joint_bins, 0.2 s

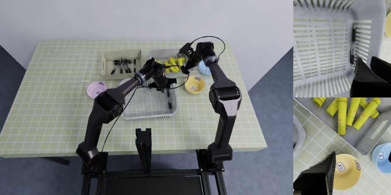R joints 6 121 -108 3 65 -39, 488 -222 136, 32 4 -95, 67 -72 19, 99. L joints -45 121 -112 -10 67 -45, 343 -75 112, 6 -29 -96, 5 -96 29, 21. Camera -138 14 894, 48 2 -87, 0 -100 -2

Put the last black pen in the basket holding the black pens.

128 128 128 128 128 128 255 124 134 124 130 131 124 56
